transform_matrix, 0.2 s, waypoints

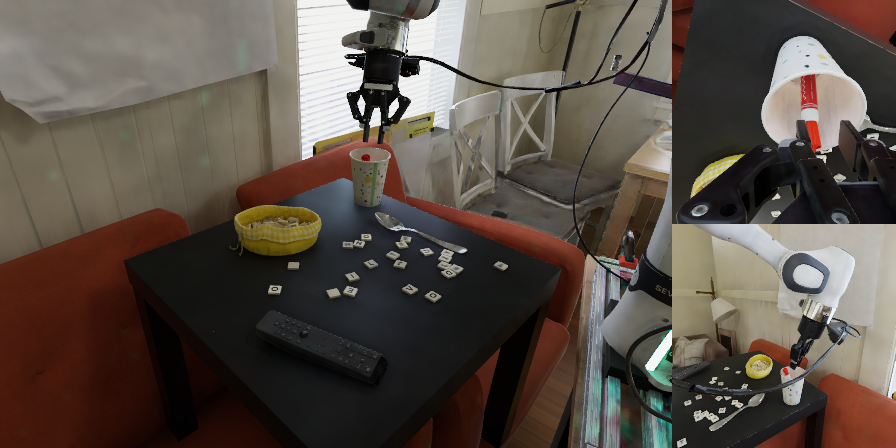R 549 -191 146, -5 32 -95, -99 -13 1, 28. Camera 184 660 447, 41 -77 -48, -88 -47 1
matrix: 0.116 -0.992 -0.053 0.549 -0.940 -0.127 0.317 -0.191 -0.321 0.013 -0.947 0.146; gripper: 0.028

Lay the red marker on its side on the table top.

matrix: 0.111 -0.993 -0.047 0.553 -0.933 -0.120 0.338 -0.192 -0.341 0.006 -0.940 0.150
